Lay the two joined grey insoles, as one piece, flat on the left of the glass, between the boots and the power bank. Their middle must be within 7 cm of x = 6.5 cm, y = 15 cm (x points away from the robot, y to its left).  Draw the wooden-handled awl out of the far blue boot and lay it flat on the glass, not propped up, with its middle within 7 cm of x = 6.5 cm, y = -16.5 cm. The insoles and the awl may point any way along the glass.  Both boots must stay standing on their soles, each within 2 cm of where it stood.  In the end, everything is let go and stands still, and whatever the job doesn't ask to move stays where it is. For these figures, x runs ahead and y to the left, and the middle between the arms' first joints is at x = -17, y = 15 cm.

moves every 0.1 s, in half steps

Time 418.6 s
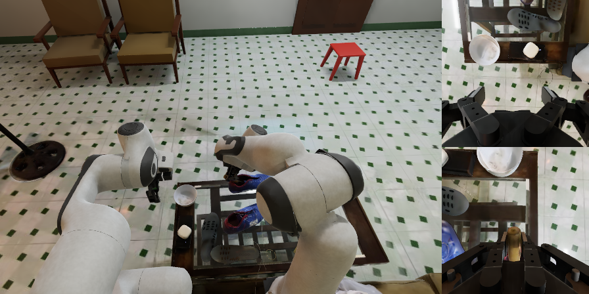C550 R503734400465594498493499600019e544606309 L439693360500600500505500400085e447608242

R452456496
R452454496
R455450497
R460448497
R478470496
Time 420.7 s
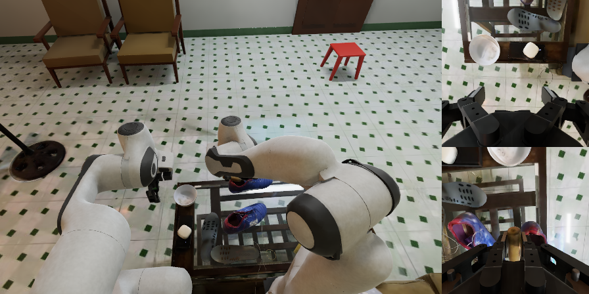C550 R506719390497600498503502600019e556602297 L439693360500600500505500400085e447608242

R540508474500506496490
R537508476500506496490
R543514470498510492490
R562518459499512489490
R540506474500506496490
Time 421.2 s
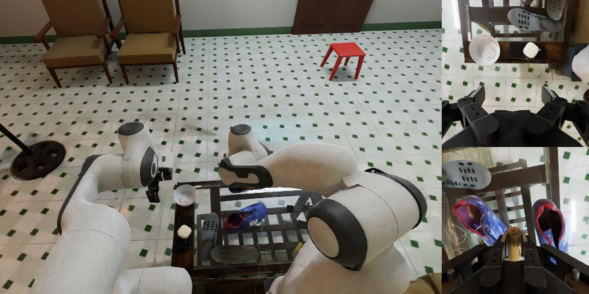C550 R518723382502600496512503599019e564601292 L439693360500600500505500400085e447608242

R536506474500506496490
R545512469501510493490
R561518458500510491490
R538508473500506496490
R535508476499506494490
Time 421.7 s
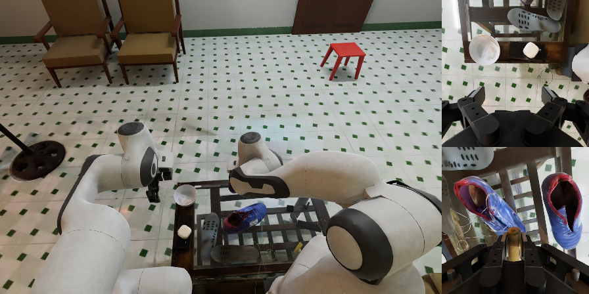C550 R529725374507600495519504598019e571601286 L439693360500600500505500400085e447608242

R544512472500510491490
R562516459500512491490
R538508473500506496490
R534510475499506494490
R541518471500510491490
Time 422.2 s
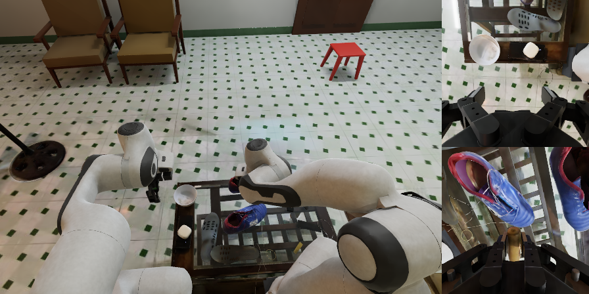C550 R541729367514599492527503596019e575602281 L439693360500600500505500400085e447608242

R560526460499512489490
R537514476500506496490
R530520479500506496490
R535532476501510493490
R552548465499512489490
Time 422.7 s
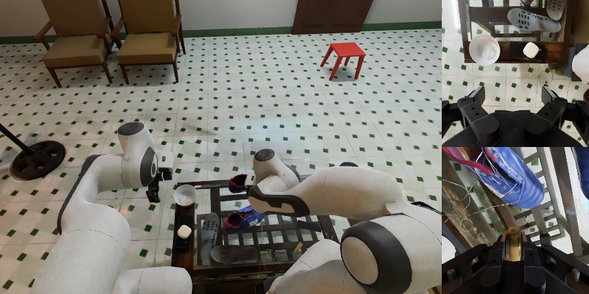C550 R552736359520597489536503593019e575602279 L439693360500600500505500400085e447608242

R528530480500506496490
R524530485500506496490
R531542481501508493490
R542560473499510489490
R522538486500506496490
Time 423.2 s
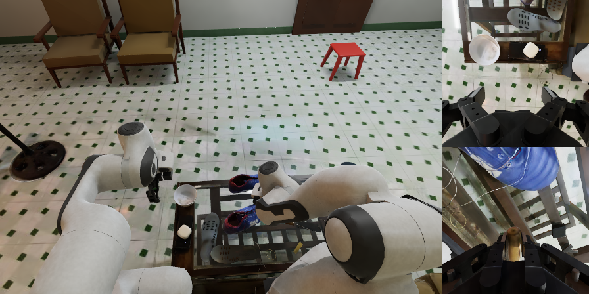C550 R561747353526596486543502590019e570601284 L439693360500600500505500400085e447608242

R512534493501504497490
R512540493501504497490
R516552487500504496490
R511542494
R508524498502502499490
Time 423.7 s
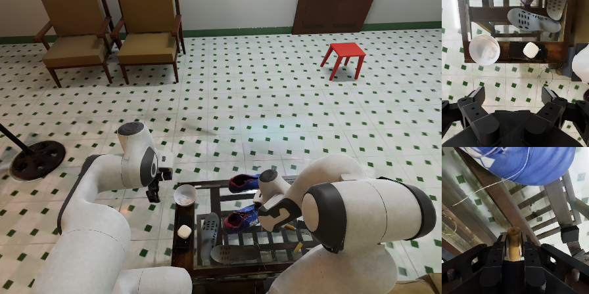C550 R564756351528595485545500589019e564601296 L439693360500600500505500400085e447608242

R506520499
R502520499
R498520501
R498516501
R498514501
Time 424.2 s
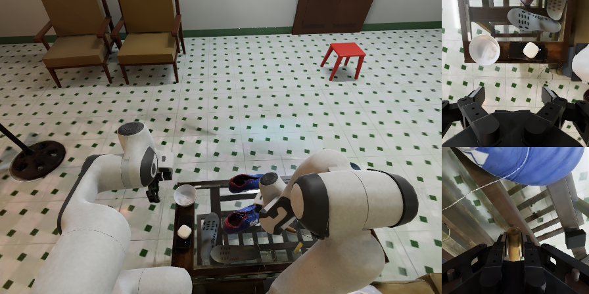C550 R565761350528595485546500589019e560602302 L439693360500600500505500400085e447608242

R498514501
R499514503
R499508503
hold
hold
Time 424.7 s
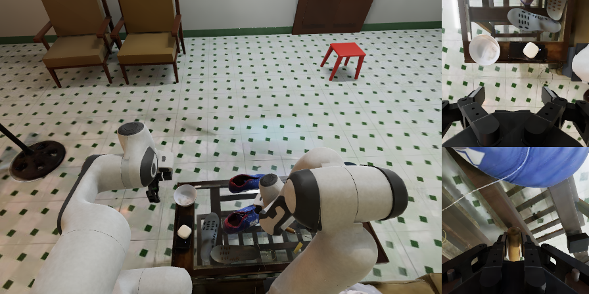C550 R565763351528595485546500589019e558603305 L439693360500600500505500400085e447608242

hold
hold
hold
hold
hold
R499500498500500500528
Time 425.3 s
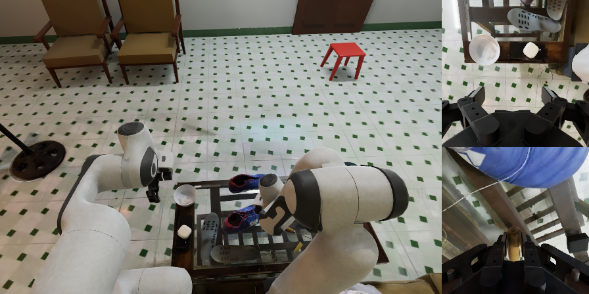C550 R565763351528595486546500589019e559603304 L439693360500600500505500400085e447608242

R499500498500500500528
R500498500500500500528
R501496502500500500518
R500474500499500498509
R500454500
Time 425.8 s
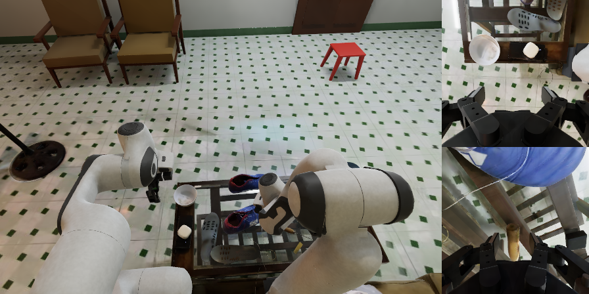C550 R565760351528595485546500589047e561603300 L439693360500600500505500400085e447608242

R498424501
R500410496
R500408496
R501412497
R499454498
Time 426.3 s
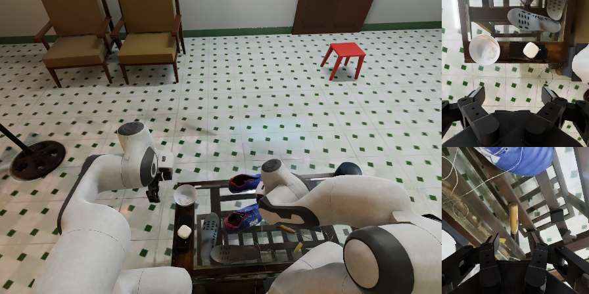C550 R564738351528595486546500589047e576602274 L439693360500600500505500400085e447608242

R500486500
R499508498
R498504501
hold
hold
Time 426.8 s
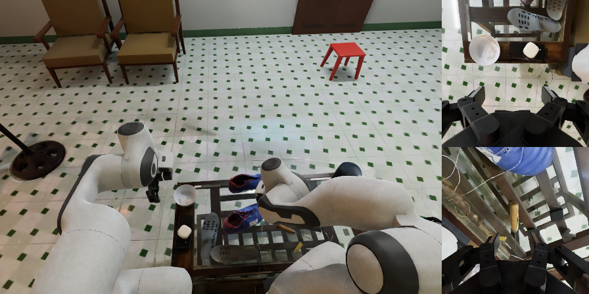C550 R564738351528595485546500589047e577603273 L439693360500600500505500400085e447608242

hold
hold
hold
hold
hold
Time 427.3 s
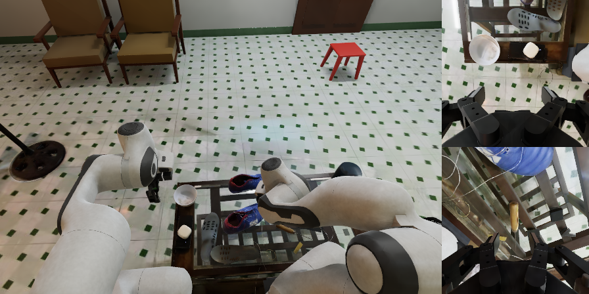C550 R564738351528595485546500589047e577603273 L439693360500600500505500400085e447608242

hold
hold
hold
hold
hold
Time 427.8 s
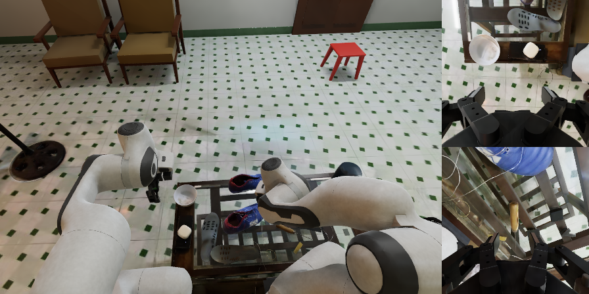C550 R564738351528595485546500589047e577603273 L439693360500600500505500400085e447608242

hold
hold
hold
hold
hold
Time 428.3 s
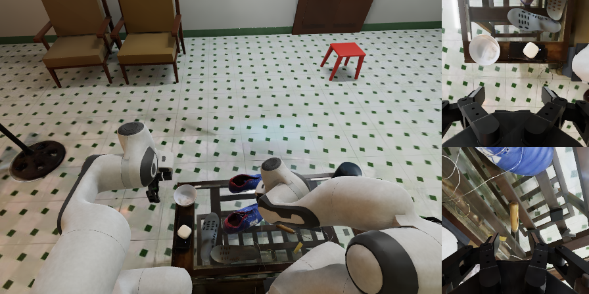C550 R564738351528595485546500589047e577603273 L439693360500600500505500400085e447608242

done
